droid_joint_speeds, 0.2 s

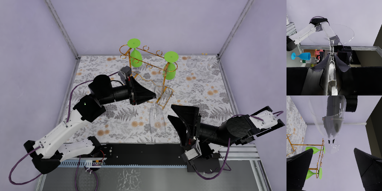R joints 111 36 62 -26 36 -90, 49 -78 431, 25 97 -1, -1 1 100, 90. L joints -47 58 68 -12 28 -90, 137 -9 422, 28 -96 -4, 1 -3 100, 9. Camera -169 19 940, 50 1 -86, 1 -100 -1

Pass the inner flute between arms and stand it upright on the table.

[0.00, 0.00, 0.00, 0.00, 0.00, 0.00, 0.00, 0.01, 0.00, -0.01, 0.01, 0.01, 0.00, 1.00]
